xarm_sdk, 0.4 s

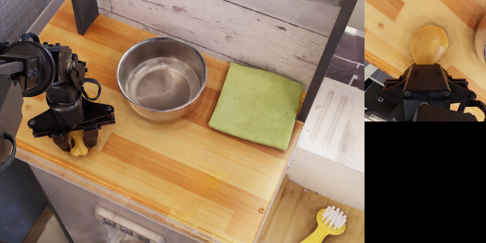R 239 92 15, 0 1 -100, 60 -80 0, 21. Camera 21 -158 607, 44 21 -88, 43 -90 0
arm.set_servo_cartesian([239.0, 91.7, 15.0, -179.7, -0.5, 37.0])
arm.set_gripper_position(340)

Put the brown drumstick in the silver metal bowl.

arm.set_servo_cartesian([243.2, 89.0, 48.7, -179.7, -0.6, 36.6])
arm.set_gripper_position(0)
